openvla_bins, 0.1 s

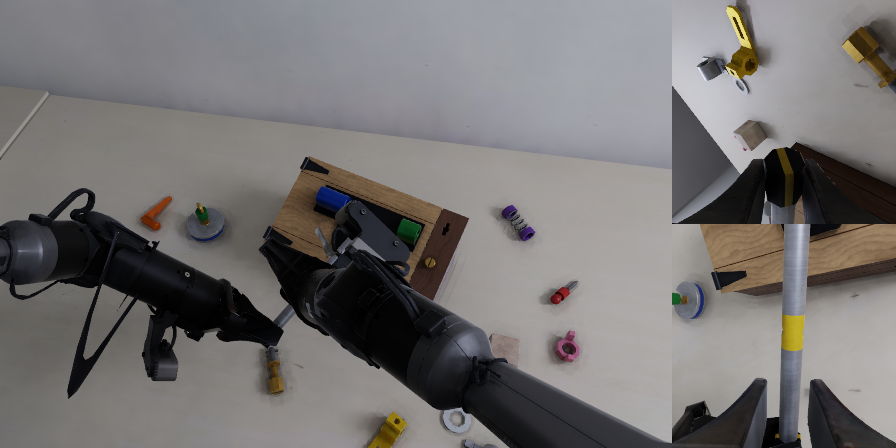R -29 81 603, -23 9 97, 72 68 11, 21. L -85 131 629, 78 48 40, -42 -8 90, 20. Camera 697, 0 -60 -80

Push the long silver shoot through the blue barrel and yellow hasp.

130 125 122 128 128 128 52 127 121 132 138 131 132 0
